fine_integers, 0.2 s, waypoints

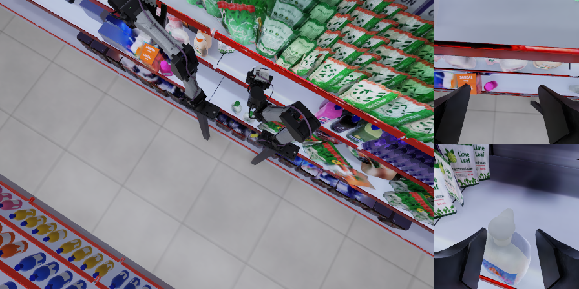R 247 21 469, 97 24 -2, 24 -97 1, 63. L 192 513 631, 83 1 -56, -1 -100 -2, 87. Camera -335 -48 1588, 15 8 -99, 46 -89 0
24740,2071,46884,-21195,-2725,-20719,6286,19223,51295,63097,-27602,223,-14719,8700

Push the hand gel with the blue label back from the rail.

21763,798,45239,-22814,-1979,-20839,6710,19229,51279,63115,-27600,225,-14729,8700
